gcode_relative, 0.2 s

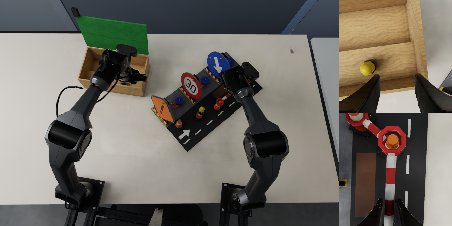R 435 -289 85, 24 -25 -94, -75 -66 -2, 10. L 450 147 140, 28 -9 -96, -24 -97 2, 41. Camera 43 -14 970, 30 0 -95, 4 -100 1

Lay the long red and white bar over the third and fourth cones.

T1 G91 G1 X-0.7 Y0.0 Z-5.3 A0.0 B0.0 C0.0 S0.0
T2 G91 G1 X1.9 Y13.5 Z-3.7 A0.3 B0.4 C2.0 S41.0
